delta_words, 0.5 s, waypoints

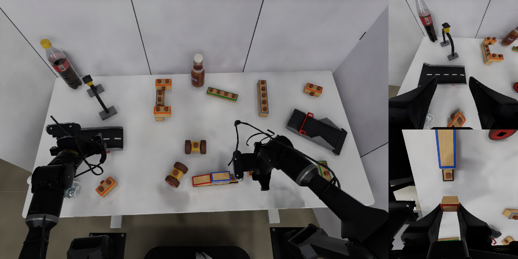R 198 765 215, -1 100 4, -5 -4 100, 31. L -324 670 290, -8 69 72, 99 1 10, 68. Camera 852, 0 90 43, 100 0 0

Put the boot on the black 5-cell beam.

R left 8 down 16 near 3 tipnear 2 ccw 1 tipright 1 close 12 L right 0 tipaway 0 close 1
